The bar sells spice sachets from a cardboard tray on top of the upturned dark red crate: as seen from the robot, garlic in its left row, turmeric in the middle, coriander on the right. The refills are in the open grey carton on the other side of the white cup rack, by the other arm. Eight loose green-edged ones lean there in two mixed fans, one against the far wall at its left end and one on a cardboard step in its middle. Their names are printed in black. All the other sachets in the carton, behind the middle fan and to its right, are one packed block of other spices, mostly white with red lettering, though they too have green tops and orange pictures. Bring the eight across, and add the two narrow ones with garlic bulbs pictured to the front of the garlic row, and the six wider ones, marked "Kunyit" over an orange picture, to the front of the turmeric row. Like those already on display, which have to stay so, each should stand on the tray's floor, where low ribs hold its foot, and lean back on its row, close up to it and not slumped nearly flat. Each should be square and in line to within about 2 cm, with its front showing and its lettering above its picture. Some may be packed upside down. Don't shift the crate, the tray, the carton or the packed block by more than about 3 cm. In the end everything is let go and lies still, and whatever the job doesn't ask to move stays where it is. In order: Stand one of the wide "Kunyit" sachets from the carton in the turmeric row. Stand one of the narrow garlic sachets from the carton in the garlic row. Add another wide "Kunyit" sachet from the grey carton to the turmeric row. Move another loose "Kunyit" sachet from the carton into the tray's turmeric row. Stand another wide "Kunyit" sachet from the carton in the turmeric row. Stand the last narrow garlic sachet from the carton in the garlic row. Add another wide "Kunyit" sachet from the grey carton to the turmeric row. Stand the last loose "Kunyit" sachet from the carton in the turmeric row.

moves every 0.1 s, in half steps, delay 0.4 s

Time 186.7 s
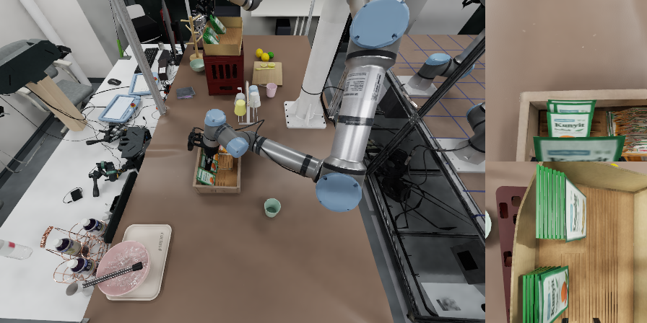C556 R450646628534594500594466498025 L457714389477597500502500600075

L494500510500502502490
L481496539496506506490
L463488585492512514490
L443476644489518522490
L429460706487524532490
L425440769487528542490
L443448726491524536490
L452428766493526542490
L470444699497518532490
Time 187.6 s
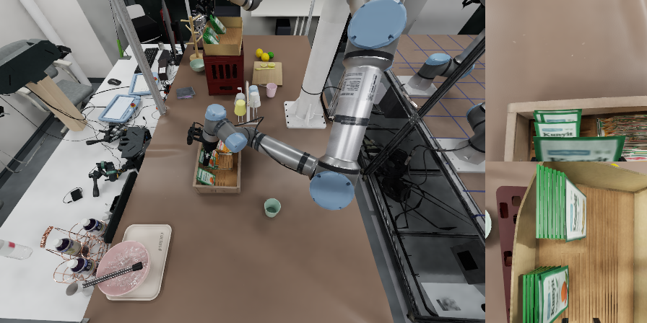C556 R450646628534594500594466498025 L454712397472596499506503600075

L480420751499522540490
L490436692501516530490
L502404750503520540490
L506424694503514530490
L524388747507518540490
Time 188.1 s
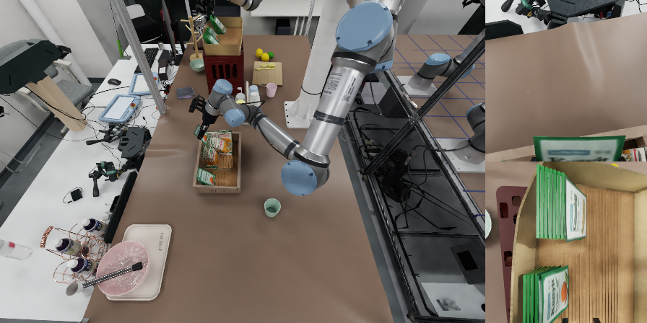C556 R450646628534594500594466498025 L445704432453588499517510598075

L524412691507512530490
L544376737513514540490
L538402681511510530490
L559366716517512537490
L581336732523512541490
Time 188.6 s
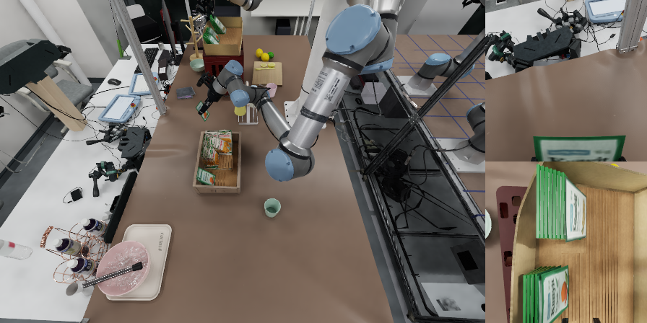C556 R450646628534594500594466498025 L445690469437577506525513596075

L570362688521508533490
L584340691525508533490
L592336675527506533490
L595332661527504531490
L588346637525502527490
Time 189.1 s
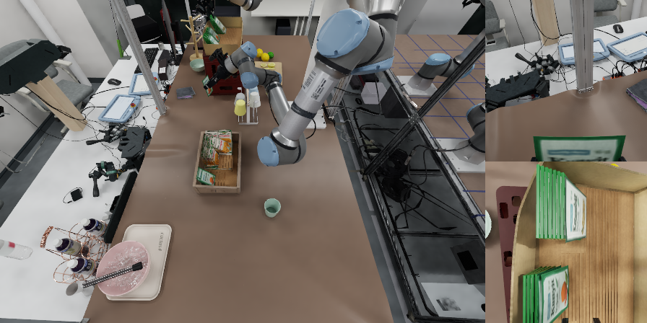C556 R450646628534594500594466498025 L451673497425565514528511595075

L571378600521500521490
L548418564514500514490
L529450537508500508490
L517474519
L508486510
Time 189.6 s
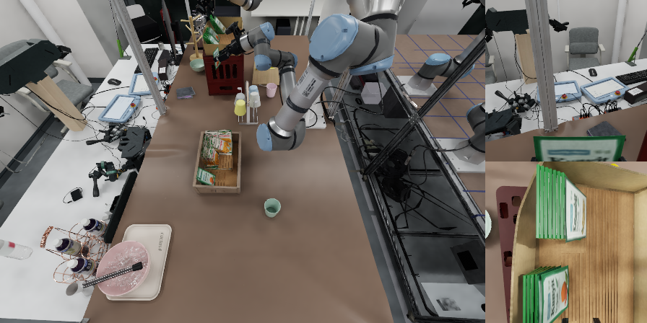C556 R450646628534594500594466498025 L464649523416549524530503595075

L504494506
L502496504
L502498504
hold
hold
